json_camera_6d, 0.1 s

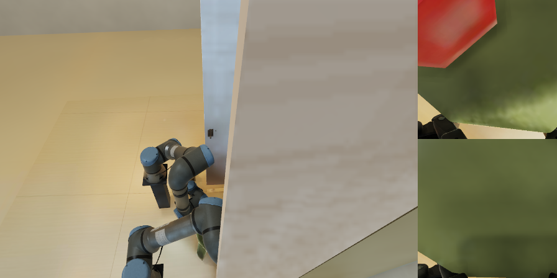R 208 711 1427, -11 57 81, 75 -49 44, 72. L -43 525 1602, 25 73 63, -76 55 -34, 76. Camera 1739, 0 -66 -75
{"right": {"position": [0.208, 0.711, 1.427], "rotation": [-0.656, -0.654, 0.376, 0.747, -0.494, 0.444], "gripper": 0.072}, "left": {"position": [-0.043, 0.525, 1.602], "rotation": [0.597, 0.395, -0.698, -0.761, 0.554, -0.338], "gripper": 0.076}}

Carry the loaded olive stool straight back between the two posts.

{"right": {"position": [0.195, 0.708, 1.428], "rotation": [-0.672, -0.647, 0.360, 0.733, -0.509, 0.452], "gripper": 0.032}, "left": {"position": [-0.056, 0.529, 1.597], "rotation": [0.608, 0.378, -0.698, -0.748, 0.566, -0.346], "gripper": 0.036}}
